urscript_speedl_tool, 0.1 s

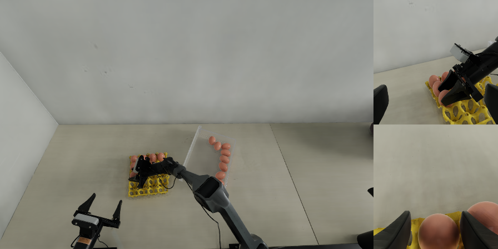R -246 901 396, -86 51 2, 8 9 99, 49. L -287 753 223, 18 12 98, 97 13 -19, 99. Camera 968, 2 78 63, 100 -3 0

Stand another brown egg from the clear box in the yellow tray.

speedl(in_tool([0.030, 0.003, -0.026, 0.00, 0.00, 0.00]), a=5) # right
rq_move(132) # right
speedl(in_tool([0.000, 0.000, 0.000, 0.00, 0.00, 0.00]), a=5) # left
rq_move(0) # left
